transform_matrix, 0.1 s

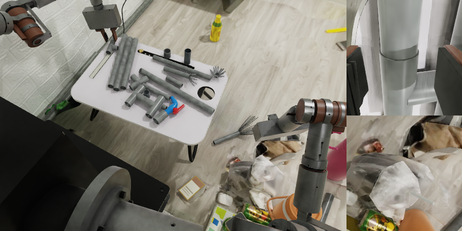R 469 -440 339, 29 1 -96, 59 -79 16, 72. L 633 364 280, -8 -23 -97, 39 -90 18, 38. Camera -10 -325 1080, 45 25 -86, 48 -88 0
right matrix: 0.756 0.588 0.286 0.469 0.611 -0.792 0.014 -0.440 0.235 0.164 -0.958 0.339; gripper: 0.072
left matrix: 0.916 0.393 -0.083 0.633 0.366 -0.902 -0.229 0.364 -0.165 0.179 -0.970 0.280; gripper: 0.038

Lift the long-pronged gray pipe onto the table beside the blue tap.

right matrix: 0.859 0.435 0.268 0.493 0.451 -0.893 0.004 -0.411 0.241 0.118 -0.963 0.321; gripper: 0.071
left matrix: 0.912 0.402 -0.085 0.632 0.375 -0.898 -0.230 0.366 -0.169 0.178 -0.969 0.304; gripper: 0.036
